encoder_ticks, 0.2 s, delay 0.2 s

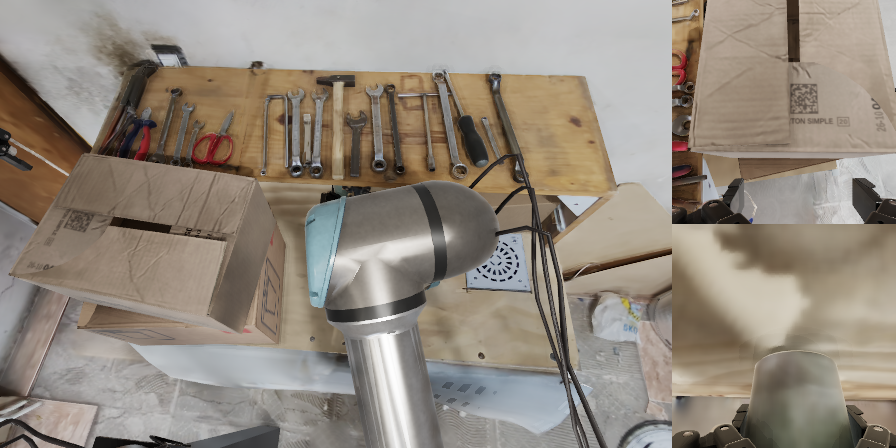R joints 106 -23 103 -230 -100 6, 679 -18 52, 86 7 -51, -8 100 0, 77. L joints 105 -92 101 -92 -107 -68, 414 473 424, -3 -30 -95, -99 11 0, 87. Camera 171 -66 886, 43 8 -90, 8 -100 -5
3259,1787,3226,-565,911,2116,77,3244,1003,3193,998,836,1280,87

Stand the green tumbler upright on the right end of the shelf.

3261,1781,3232,-567,910,2118,50,3244,1003,3193,998,836,1280,87
